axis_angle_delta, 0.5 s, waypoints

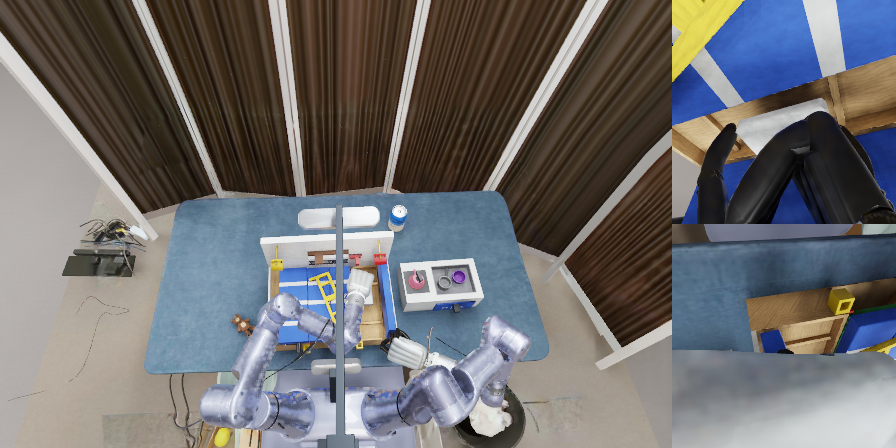R 215 -182 138, 49 24 -84, -3 97 26, 18, tips -16 96 117, -32 113 143, -31 77 88, -46 80 76, -61 81 63. L 383 -106 99, -12 -35 -93, 94 -34 0, 85, tips 26 75 133, 41 148 141, 32 81 73, 48 82 65, 64 82 55. Camera -92 9 1389, 51 -2 -86, -3 -100 0

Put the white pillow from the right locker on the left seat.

right position: 0.0 0.0 0.0; rotation: -0.47 0.17 -0.87 0.1; gripper: 0.0; thumb: 0.0 0.0 0.0; index: 0.0 0.0 0.0; middle: 0.0 0.0 0.0; little: 0.0 0.0 0.0
left position: 0.4 3.2 4.1; rotation: 0.00 0.02 -1.00 9.6; gripper: 3.9; thumb: 0.0 0.0 0.0; middle: 0.0 0.0 0.0
